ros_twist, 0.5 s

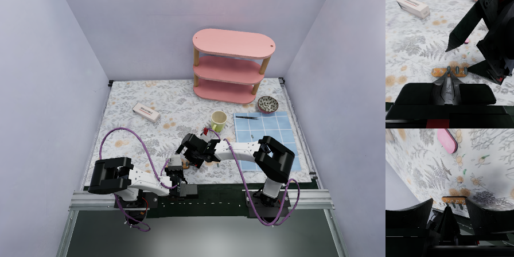R 195 84 47, 39 41 -82, -40 -73 -56, 88. L 150 119 48, 94 3 -35, 3 -100 1, 7. Camera -177 29 949, 51 1 -86, 0 -100 -1

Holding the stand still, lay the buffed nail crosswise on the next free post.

right_twist: {linear: {x: -0.002, y: -0.003, z: -0.007}, angular: {x: -0.03, y: 0.01, z: 0.00}}
right_gripper: {position: 0.088}
left_twist: {linear: {x: -0.001, y: 0.000, z: 0.000}, angular: {x: 0.00, y: 0.00, z: -0.01}}
left_gripper: {position: 0.020}
